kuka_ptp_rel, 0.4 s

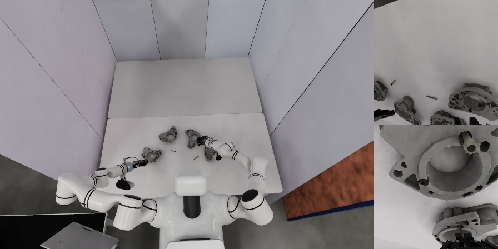R joints 46 102 -137 -53 -117 -20 -5, 501 -71 62, 53 42 -73, -62 78 0, 8. L joints -21 -47 160 96 164 -13 274, 326 270 143, 47 -48 -74, 26 88 -40, 19. Camera -110 17 1386, 48 -1 -88, -3 -100 -1

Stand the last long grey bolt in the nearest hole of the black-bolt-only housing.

R: PTP_REL {A1 0.17, A2 0.59, A3 -0.51, A4 1.54, A5 1.87, A6 0.93, A7 -1.88}
R: GRIP(21.8)
L: GRIP(19.8)
